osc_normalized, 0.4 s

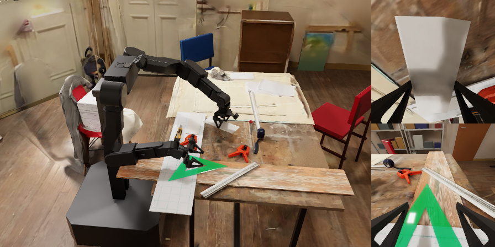R 444 -217 88, 94 3 -35, 3 -100 -2, 99. L 548 154 68, -1 -1 -100, -50 -87 1, 83. Camera 502 -1548 1223, -9 82 -56, 99 11 0

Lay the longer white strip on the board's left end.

[0.000, 0.000, 0.000, 0.000, 0.000, 0.000, -0.98, -0.292, 0.098, 0.001, -0.012, 0.008, -0.452, -0.31]
